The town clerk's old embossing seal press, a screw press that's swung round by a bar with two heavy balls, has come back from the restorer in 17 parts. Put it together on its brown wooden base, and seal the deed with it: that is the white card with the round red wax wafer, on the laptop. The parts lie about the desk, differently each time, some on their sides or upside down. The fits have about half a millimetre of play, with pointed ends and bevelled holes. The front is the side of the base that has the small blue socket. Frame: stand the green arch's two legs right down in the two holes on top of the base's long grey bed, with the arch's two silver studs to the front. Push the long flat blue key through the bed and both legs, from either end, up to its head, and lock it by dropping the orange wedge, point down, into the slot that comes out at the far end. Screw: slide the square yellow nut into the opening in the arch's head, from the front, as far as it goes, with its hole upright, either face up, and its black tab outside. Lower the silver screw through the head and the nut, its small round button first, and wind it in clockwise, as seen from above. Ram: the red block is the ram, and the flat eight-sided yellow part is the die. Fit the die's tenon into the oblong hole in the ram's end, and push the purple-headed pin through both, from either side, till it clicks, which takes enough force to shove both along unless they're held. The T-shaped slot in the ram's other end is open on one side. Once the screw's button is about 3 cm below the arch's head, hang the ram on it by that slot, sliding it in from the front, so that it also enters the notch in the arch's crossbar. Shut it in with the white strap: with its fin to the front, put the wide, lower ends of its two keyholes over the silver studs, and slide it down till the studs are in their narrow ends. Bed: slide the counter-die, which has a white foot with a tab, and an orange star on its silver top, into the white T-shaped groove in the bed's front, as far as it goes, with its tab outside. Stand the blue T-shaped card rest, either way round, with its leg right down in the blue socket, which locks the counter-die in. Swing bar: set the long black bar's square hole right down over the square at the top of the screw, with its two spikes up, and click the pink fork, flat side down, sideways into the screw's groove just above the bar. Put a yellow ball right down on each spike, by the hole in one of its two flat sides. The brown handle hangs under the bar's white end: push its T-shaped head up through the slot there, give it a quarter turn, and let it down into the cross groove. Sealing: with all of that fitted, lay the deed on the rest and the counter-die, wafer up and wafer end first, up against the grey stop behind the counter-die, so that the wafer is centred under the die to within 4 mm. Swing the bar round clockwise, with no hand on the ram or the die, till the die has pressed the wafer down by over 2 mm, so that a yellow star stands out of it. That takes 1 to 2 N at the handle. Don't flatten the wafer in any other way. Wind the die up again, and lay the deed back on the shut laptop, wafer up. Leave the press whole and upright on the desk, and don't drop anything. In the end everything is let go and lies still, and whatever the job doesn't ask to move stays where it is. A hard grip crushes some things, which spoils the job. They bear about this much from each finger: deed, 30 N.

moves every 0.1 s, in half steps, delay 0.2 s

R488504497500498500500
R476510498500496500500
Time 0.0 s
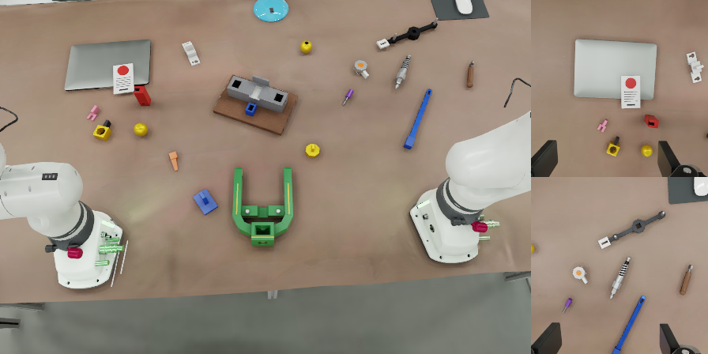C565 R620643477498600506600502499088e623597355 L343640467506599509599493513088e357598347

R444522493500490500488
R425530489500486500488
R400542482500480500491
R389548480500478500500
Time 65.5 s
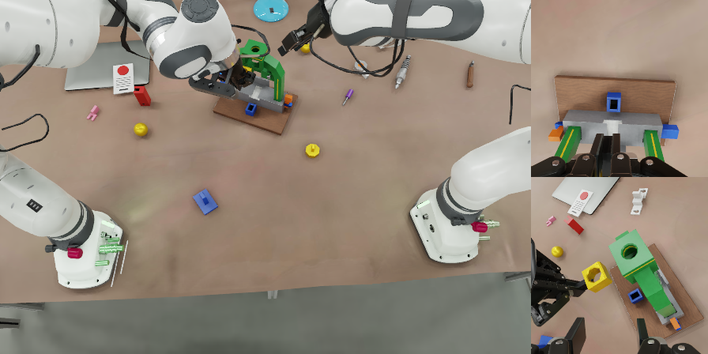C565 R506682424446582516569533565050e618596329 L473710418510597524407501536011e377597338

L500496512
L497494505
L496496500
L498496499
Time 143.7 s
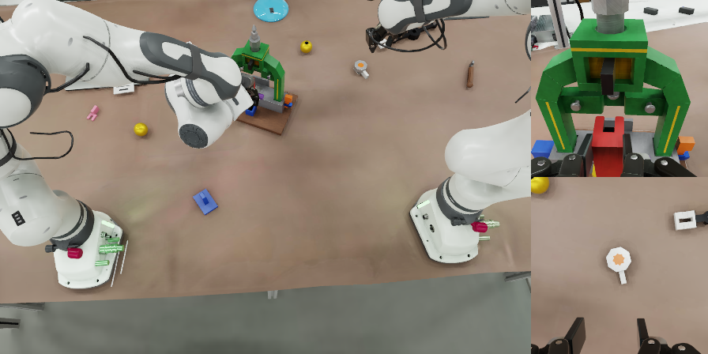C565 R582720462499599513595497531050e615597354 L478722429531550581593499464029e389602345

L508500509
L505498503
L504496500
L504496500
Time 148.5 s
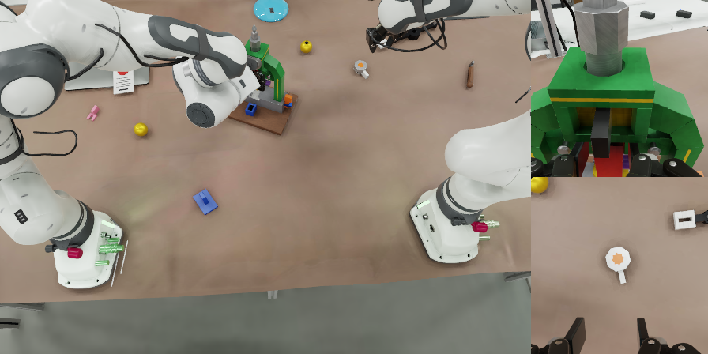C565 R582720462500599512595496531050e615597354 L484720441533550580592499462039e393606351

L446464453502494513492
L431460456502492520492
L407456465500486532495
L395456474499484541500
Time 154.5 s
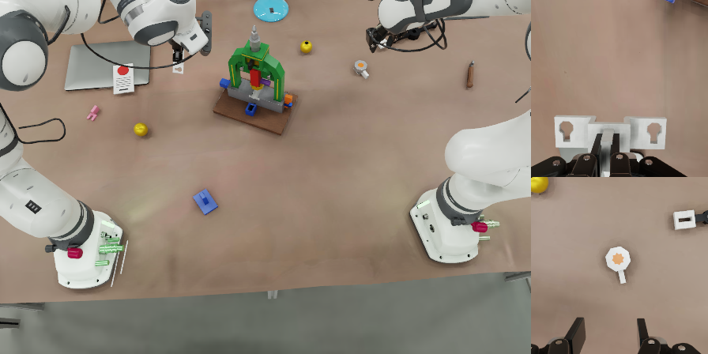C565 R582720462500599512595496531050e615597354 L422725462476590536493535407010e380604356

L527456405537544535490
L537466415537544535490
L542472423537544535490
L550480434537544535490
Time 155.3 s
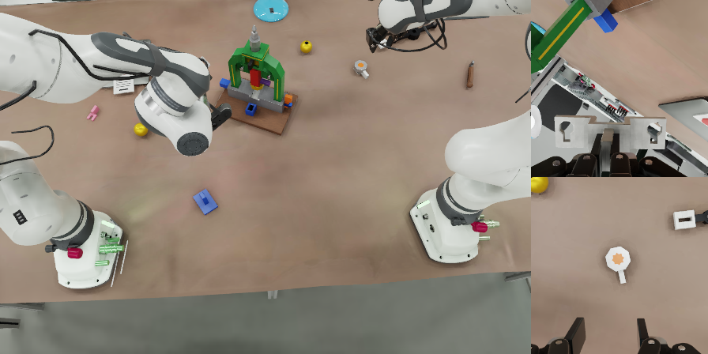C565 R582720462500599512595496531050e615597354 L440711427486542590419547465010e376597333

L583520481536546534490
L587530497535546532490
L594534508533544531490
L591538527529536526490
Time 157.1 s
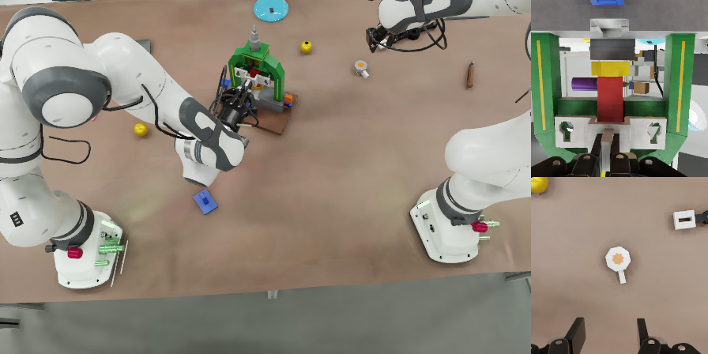C565 R582720462500599512595496531050e615597354 L479724432538500592408500538010e407615353

L505502512
L505500512
L505498512
L506500513
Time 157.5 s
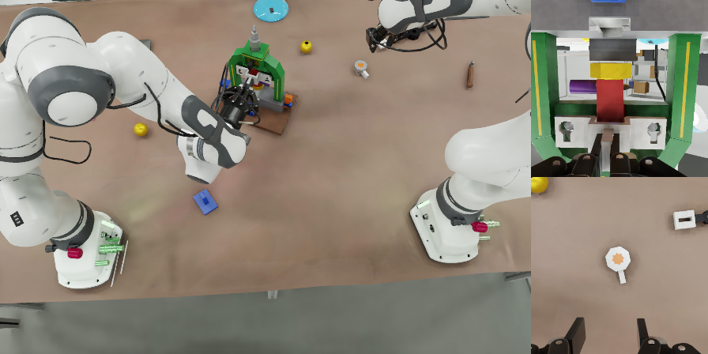C565 R582720462500599512595496531050e615597354 L481724434538500592408501538010e407616354

L506500513
L505500512
L503500511
L504502509
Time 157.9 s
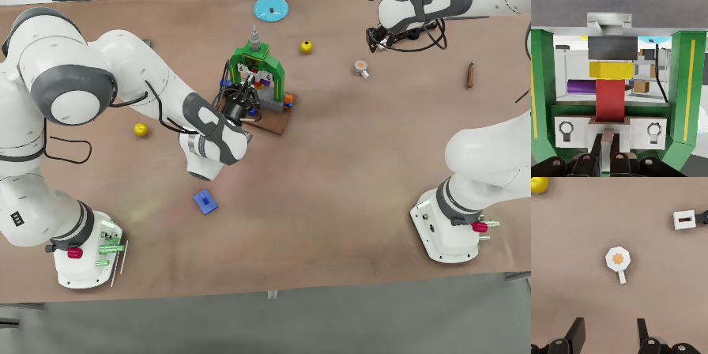C565 R582720462500599512595496531050e615597354 L482724437538499592408501538010e408617355

L503502506
L502500504
hold
hold
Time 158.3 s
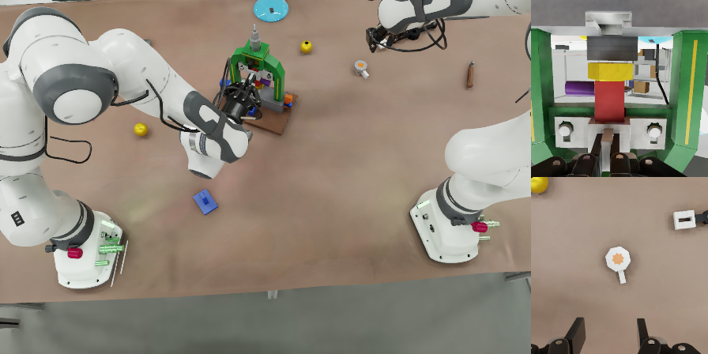C565 R582720462500599512595496531050e615597354 L482724438538500592408501538010e408617356

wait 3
L501502503
L500506500
L500512500
L500516500
L500512500
L500510500
L500508500
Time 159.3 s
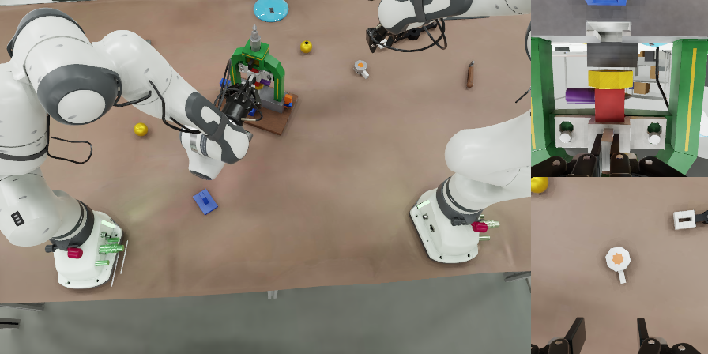C565 R582720462500599512595496531050e615597354 L482727438538500592408501538010e409618356

L500506500
L500506500
L500506500
L500506500
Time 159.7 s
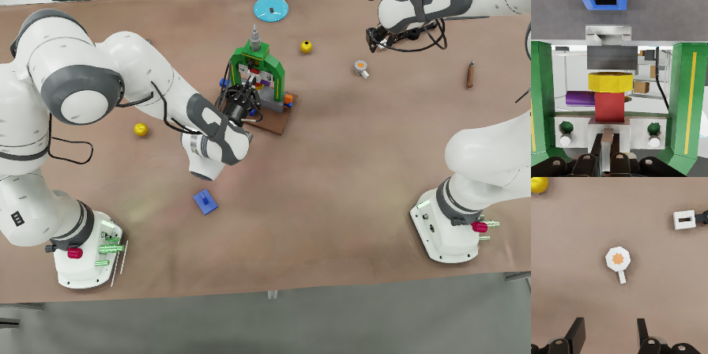C565 R582720462500599512595496531050e615597354 L482727438538499592408501538010e409619356

L500506500
L500506500
L500506500
L500506500
L500502500500500500514
L500500500500500500510
R501500498499506502500 L497500494500500500510
R501500498499514506500 L494500487
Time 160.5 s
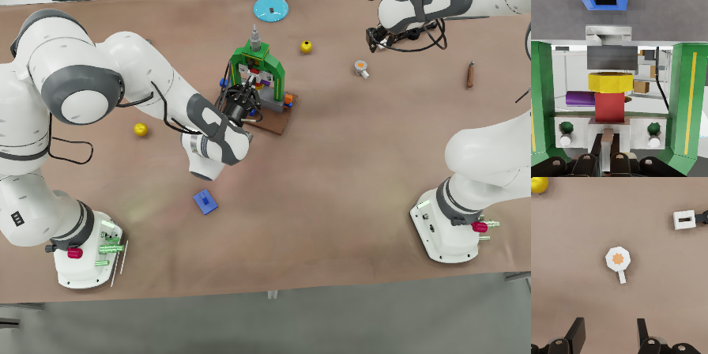C565 R582720462500599512595496531051e615597354 L482727438538499592408501538014e409619356

R503498499497528510500 L486500471
R504498500495540513500 L482496460
R505500499493552517482 L473494450500496496500
R504502498491560520482 L467492449498492492500
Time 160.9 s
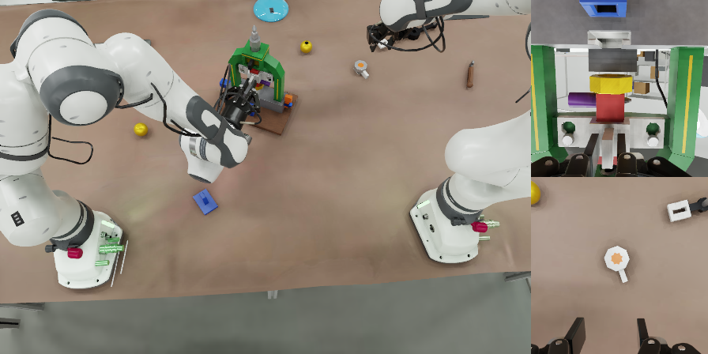C565 R583720462496599511599502515051e615597354 L481728435538500592408501538019e409619356

R504506498491564520485 L458486460494480483500
R502508497491564520495 L451480472489472475500
R503510499492564521500 L444474489485460466530
R505510499492566521500 L436474498484454459530
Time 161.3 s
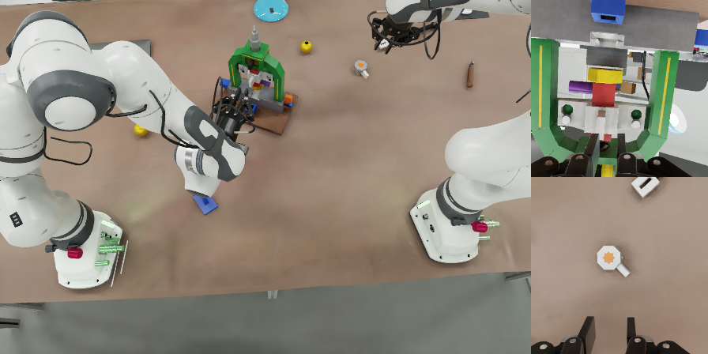C565 R584721461486599509594516469032e616597354 L474726426529500596405511529019e408616352

R505514499493566519500 L436472503482450455527
R503516499493564519500 L437474501480450454518
R501518498492564521500 L435472502479450456509
R501518498492566523500 L435470502479450456500
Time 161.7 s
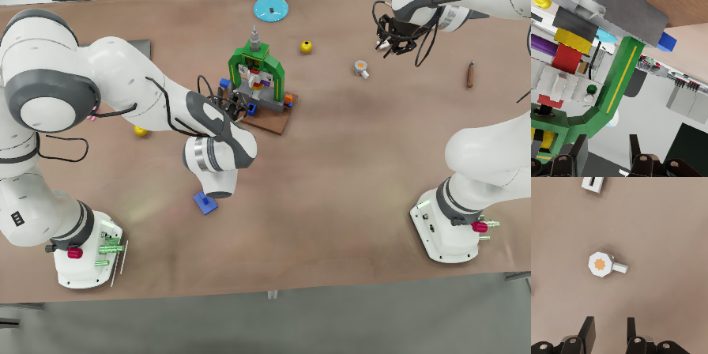C565 R585724461476596513563525426032e616597354 L461721426497509600410543493045e404612349

R502520501492566521500 L435476497479448456500
R502524501493564519500 L436474495480448454500
R500526500492564521500 L437474494480450454500
R502528501492564521500 L437476494479452456500
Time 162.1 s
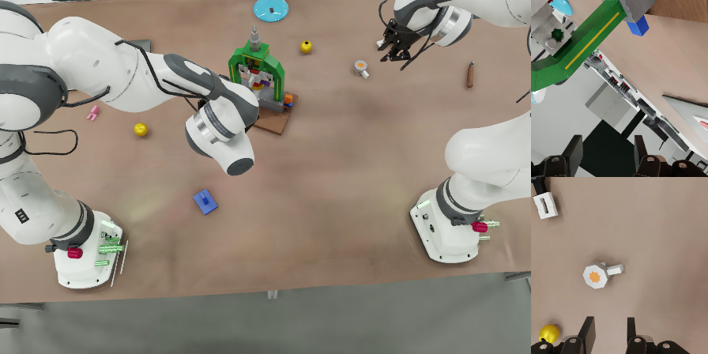C565 R586727461470593520521526406032e616597354 L450716427469527591435564459050e396606346

R501528503492564521500 L436476491478450455500
R499532502492566521500 L439476490479450453500
R499534502493566519500 L439476490480450454500
R501536503493564519500 L438476487479452456500
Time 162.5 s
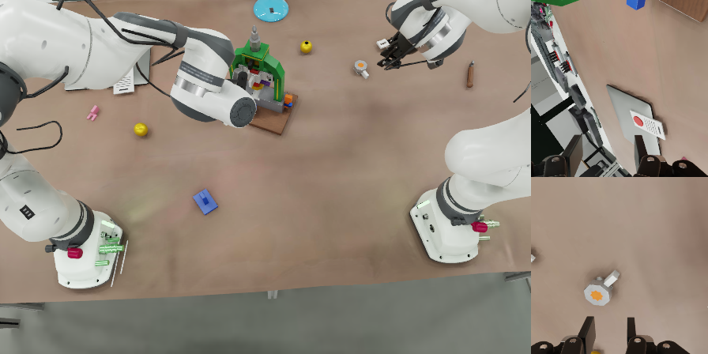C565 R587734461468590531463518409032e617598358 L435710427452557567488571431050e383599340

R498540508493558519500 L440478484478452455500
R497538512497548517500 L442478485479452453500
R496526511499528509500 L466490487487474474500
R493526512499520506500 L469492487487474474500
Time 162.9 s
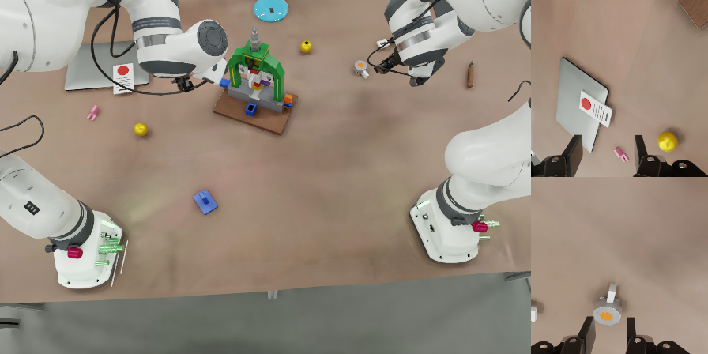C565 R588740461472588539427507432032e617600366 L425704426455578542532559426050e372596332

R492532514498520508500 L463490476482456462500
R492532514498514503500 L438470487477450452500
R495520516 L439470486479454453500
R495506509 L463486476481462461500
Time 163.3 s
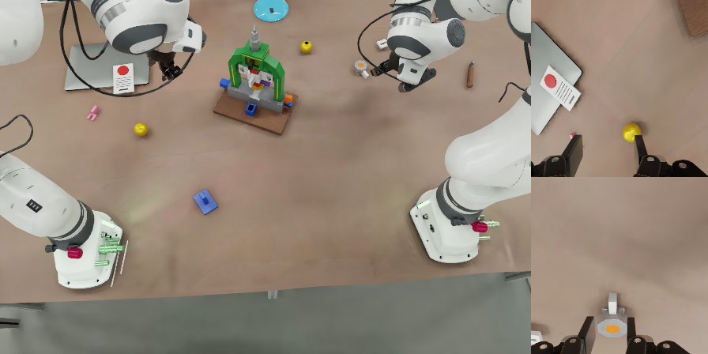C565 R587748463474587542415500448032e617605376 L415700424471594519570534438050e364595325

R496500502 L469490482484468468500
L477490484490478478500
R500500504 L486494485493486484500
R500500504 L498502487495494493500
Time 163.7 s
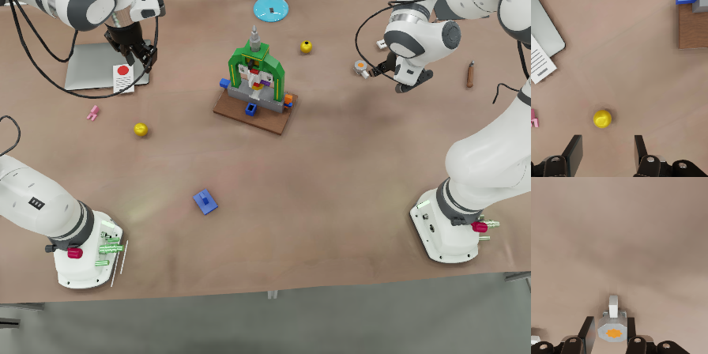C565 R586750464475587543414500449032e615606379 L406696423493600504590508457050e357595319

R500500504 L500504493
L502504492
L502504492
L502504492
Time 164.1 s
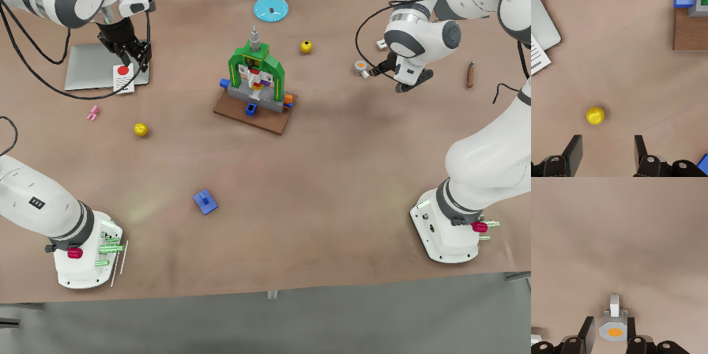C565 R587749464475587543414501449032e615606379 L404694422500600501593500462050e355595317

L501504494
L500502496
hold
hold
hold
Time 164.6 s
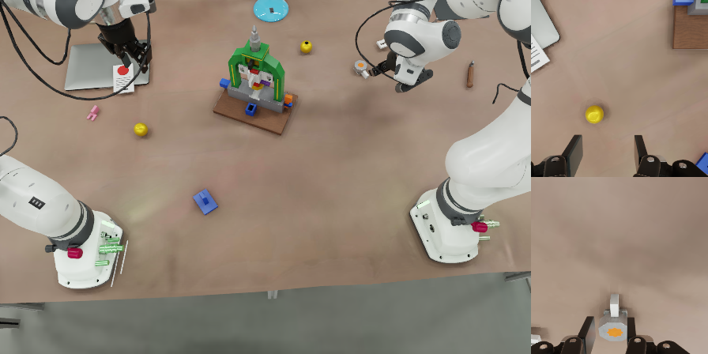C565 R587750464475587543414500449032e615607380 L404695421500600500593500462050e355595317

hold
R498506503
R496512507
R492528514
R489538519
R488542521
R488538521
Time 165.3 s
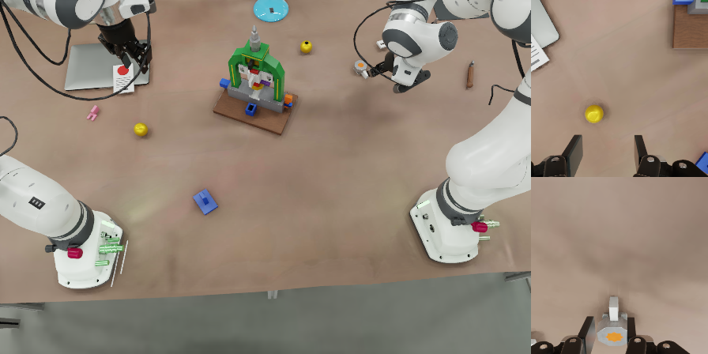C565 R585753466475587543414500449032e614609383 L404695421500600500593500462050e355595317

R489530519
R491528516
R494520510
R496512507
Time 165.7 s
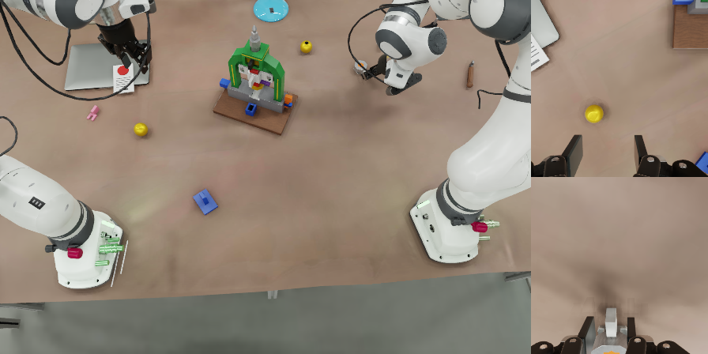C565 R583761470475587543414500449032e609614389 L404695421500600500593500462050e355595317

R498502503502502501468
R499500502501500503468
R498500499500500500472
R501500498500500500481
